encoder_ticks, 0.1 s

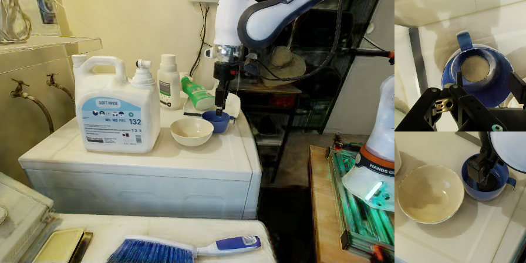R joints 6 -1 3 -127 2 128 -2, 522 82 80, 0 2 -100, -16 99 2, 60. Camera 327 712 354, 36 -80 -49, -90 -43 4
2114,2034,2078,604,2065,3503,2020,60

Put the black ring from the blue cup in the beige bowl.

2112,2051,2076,622,2052,3501,2029,61
